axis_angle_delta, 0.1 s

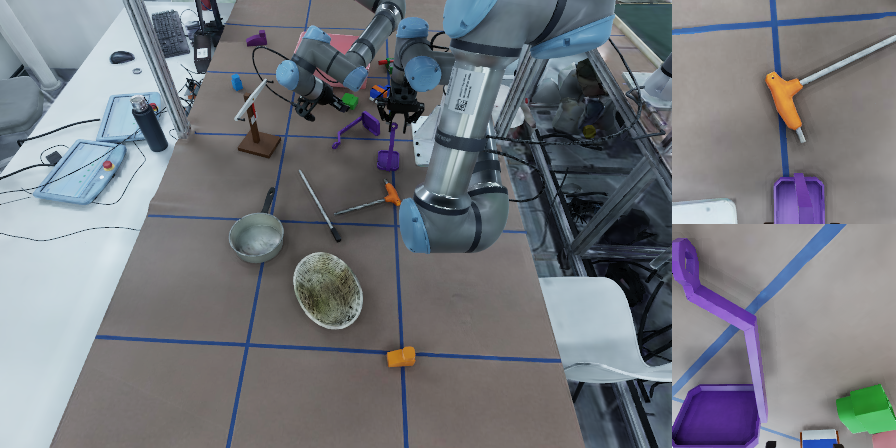R 390 -67 103, -54 -46 -70, 64 -77 2, 41. L 216 170 203, 0 0 -100, 100 -8 0, 40. Camera 366 1136 1015, 2 -59 -81, -100 -4 0

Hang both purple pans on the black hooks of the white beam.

right position: -0.6 6.4 -0.6; rotation: -0.37 0.80 0.48 5.1; gripper: 4.0
left position: -0.3 -0.5 0.0; rotation: 0.07 -0.08 0.99 1.1; gripper: 4.0
